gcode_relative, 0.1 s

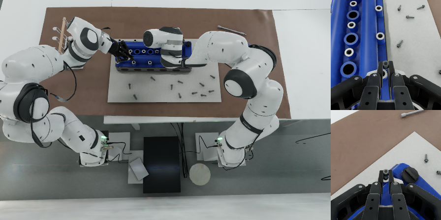R 571 -110 139, 53 -50 -68, -67 -75 2, 12. L 425 174 158, -5 -65 -76, -100 8 0, 12. Camera -181 -22 1149, 29 0 -96, 0 -100 0

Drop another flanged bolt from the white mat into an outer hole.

T1 G91 G1 X0.5 Y0.2 Z-1.7 A-0.2 B-0.4 C-0.1 S0.4
T2 G91 G1 X0.2 Y0.0 Z-0.8 A0.0 B0.0 C0.0 S0.0
